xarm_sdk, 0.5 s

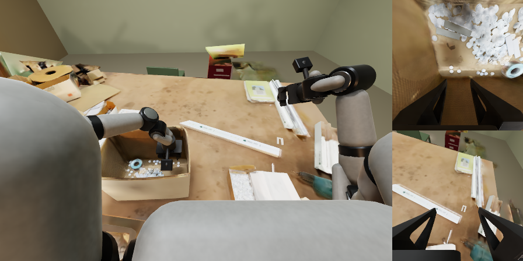R 553 -309 345, 75 -13 -65, 2 -98 21, 89. L 440 168 92, 3 1 -100, -3 100 1, 49. Base. Camera 62 58 659, 70 0 -72, 0 -100 0
right.set_servo_cartesian([552.8, -309.4, 344.7, 162.2, -47.0, 14.2])
right.set_gripper_position(842)
left.set_servo_cartesian([439.8, 167.9, 91.6, 179.2, 1.5, -178.5])
left.set_gripper_position(461)
base.move(0.0, 0.0, 0.0)

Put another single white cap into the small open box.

right.set_servo_cartesian([552.8, -309.4, 344.5, 162.3, -47.1, 14.2])
left.set_servo_cartesian([443.3, 162.1, 54.3, 179.7, 1.7, -178.2])
left.set_gripper_position(475)
base.move(-0.1, 0.1, 0.0)
